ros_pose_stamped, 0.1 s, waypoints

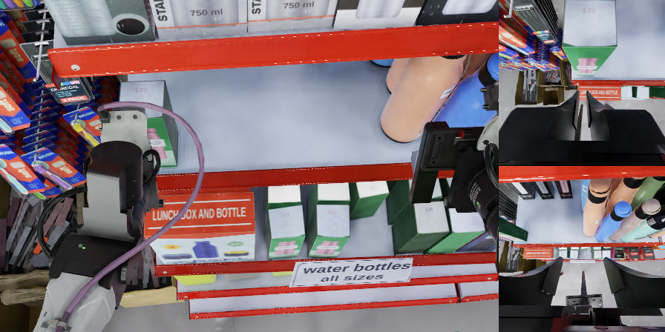R 240 -238 306, 86 -5 -51, -7 -100 -1, 87. L 329 168 137, 81 -3 -59, -5 -100 -3, 14. Camera 18 32 884, 38 -4 -93, -11 -99 0
right_pose: {position: {x: 0.2400, y: -0.2381, z: 0.3056}, orientation: {x: 0.868, y: -0.030, z: 0.496, w: 0.014}}
right_gripper: {position: 0.0867}
left_pose: {position: {x: 0.3289, y: 0.1680, z: 0.1373}, orientation: {x: -0.890, y: 0.030, z: -0.455, w: 0.000}}
left_gripper: {position: 0.0143}

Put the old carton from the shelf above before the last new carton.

right_pose: {position: {x: 0.2401, y: -0.2377, z: 0.3055}, orientation: {x: 0.869, y: -0.031, z: 0.493, w: 0.011}}
right_gripper: {position: 0.0870}
left_pose: {position: {x: 0.3545, y: 0.1585, z: 0.1507}, orientation: {x: -0.877, y: 0.053, z: -0.477, w: -0.024}}
